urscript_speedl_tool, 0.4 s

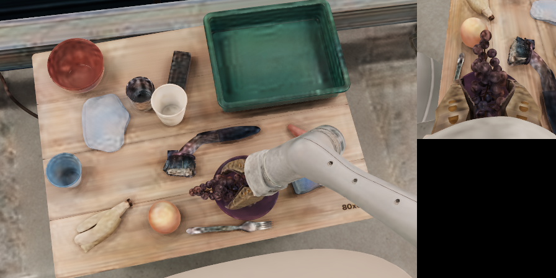R 46 1245 284, -63 77 -9, -15 -1 99, 87. Camera 1332, 0 95 31, 100 0 0

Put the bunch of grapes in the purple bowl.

speedl(in_tool([0.023, 0.000, -0.156, 0.00, 0.00, 0.00]), a=5)
rq_move(129)
